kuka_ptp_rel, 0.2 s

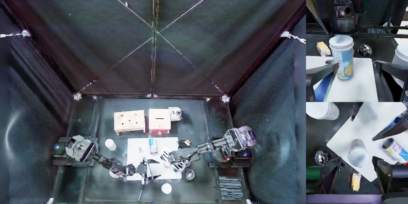R joints 13 1 10 0 75 147, -89 -101 167, -1 4 -100, 68 73 2, 62. L joints -25 20 35 -42 -48 23, -119 -42 115, 8 -97 -24, -100 -9 1, 62. Camera -229 18 1237, 45 -2 -89, 1 -100 2

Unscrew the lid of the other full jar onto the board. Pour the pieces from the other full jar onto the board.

R: PTP_REL {A1 0.22, A2 0.08, A3 -0.08, A4 -0.22, A5 0.14, A6 0.35}
R: GRIP(62.7)
L: PTP_REL {A1 -2.00, A2 5.59, A3 -4.80, A4 -7.44, A5 -10.62, A6 2.46}
L: GRIP(62.8)
